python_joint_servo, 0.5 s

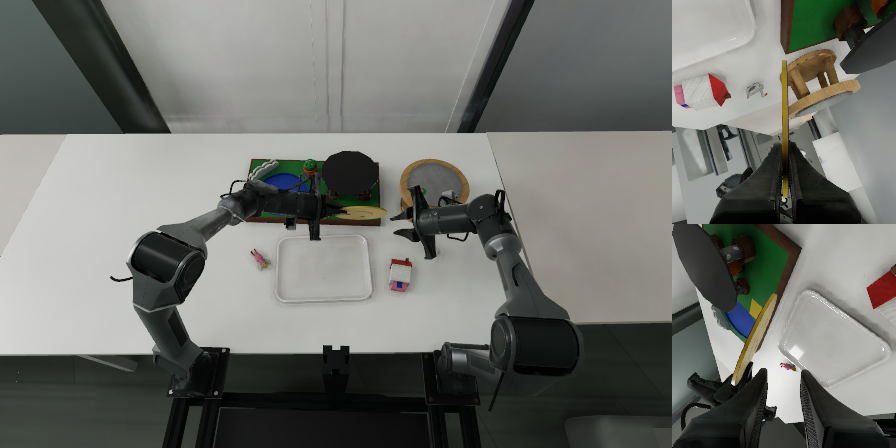R joints -2 77 -51 50 59 36, 287 -170 203, 34 61 -71, -76 -26 -59, 26. L joints -24 105 -67 -82 47 -50, 346 -34 176, 17 -86 -49, 94 0 34, 4. Camera -137 -21 907, 52 0 -86, 0 -100 0
right.servo_j([-0.039, 1.340, -0.891, 0.866, 1.025, 0.623])
right.gripper.move(0.026)
left.servo_j([-0.422, 1.827, -1.178, -1.426, 0.821, -0.874])
left.gripper.move(0.004)

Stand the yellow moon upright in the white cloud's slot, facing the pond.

right.servo_j([0.011, 1.484, -0.791, 1.289, 1.009, 0.582])
right.gripper.move(0.025)
left.servo_j([-0.342, 1.796, -1.068, -1.439, 0.878, -0.669])
left.gripper.move(0.000)
